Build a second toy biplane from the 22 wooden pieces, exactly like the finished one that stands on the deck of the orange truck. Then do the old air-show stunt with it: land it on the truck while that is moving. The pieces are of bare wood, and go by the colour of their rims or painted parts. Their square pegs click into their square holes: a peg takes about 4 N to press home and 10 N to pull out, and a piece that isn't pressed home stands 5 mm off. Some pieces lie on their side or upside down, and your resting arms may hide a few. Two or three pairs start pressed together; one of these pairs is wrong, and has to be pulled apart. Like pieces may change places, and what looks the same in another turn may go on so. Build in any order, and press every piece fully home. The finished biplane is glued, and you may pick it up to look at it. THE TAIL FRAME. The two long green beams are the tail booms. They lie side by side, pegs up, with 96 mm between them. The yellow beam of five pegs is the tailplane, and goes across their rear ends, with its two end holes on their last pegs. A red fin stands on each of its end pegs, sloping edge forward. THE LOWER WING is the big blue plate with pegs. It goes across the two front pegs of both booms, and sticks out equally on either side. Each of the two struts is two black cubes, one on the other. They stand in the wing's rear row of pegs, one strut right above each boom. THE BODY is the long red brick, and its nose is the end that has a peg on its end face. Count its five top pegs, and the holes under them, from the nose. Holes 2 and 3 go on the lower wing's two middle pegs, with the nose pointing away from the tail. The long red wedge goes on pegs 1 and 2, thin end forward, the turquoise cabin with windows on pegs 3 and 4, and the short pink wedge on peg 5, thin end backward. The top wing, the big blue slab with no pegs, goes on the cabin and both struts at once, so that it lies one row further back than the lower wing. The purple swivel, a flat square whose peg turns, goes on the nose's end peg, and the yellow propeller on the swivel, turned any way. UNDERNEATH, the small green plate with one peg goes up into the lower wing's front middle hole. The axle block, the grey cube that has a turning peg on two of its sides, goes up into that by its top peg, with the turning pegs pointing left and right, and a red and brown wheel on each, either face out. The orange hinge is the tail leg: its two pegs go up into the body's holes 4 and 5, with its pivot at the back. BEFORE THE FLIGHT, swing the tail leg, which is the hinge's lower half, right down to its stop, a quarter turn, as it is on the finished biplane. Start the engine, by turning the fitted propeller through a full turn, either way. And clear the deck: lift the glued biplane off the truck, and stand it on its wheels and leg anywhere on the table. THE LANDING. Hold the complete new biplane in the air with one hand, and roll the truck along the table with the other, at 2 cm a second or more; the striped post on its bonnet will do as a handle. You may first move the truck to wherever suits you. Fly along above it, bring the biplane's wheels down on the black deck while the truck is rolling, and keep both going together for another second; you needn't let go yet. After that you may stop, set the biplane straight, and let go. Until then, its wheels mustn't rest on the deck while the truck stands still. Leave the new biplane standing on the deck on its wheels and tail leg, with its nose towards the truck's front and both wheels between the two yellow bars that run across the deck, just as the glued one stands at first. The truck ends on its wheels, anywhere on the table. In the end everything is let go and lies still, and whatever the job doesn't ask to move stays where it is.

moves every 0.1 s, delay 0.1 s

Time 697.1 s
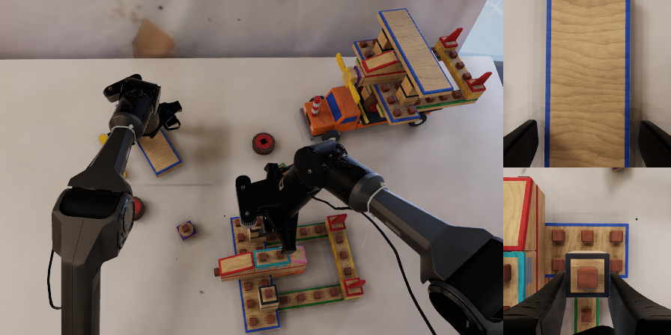C561 R503687321468595493482502598031 L438709387483594529586500551077

R516534490495498491490
R522545486492497487490
R521541486492497488490
R520539487492497488490
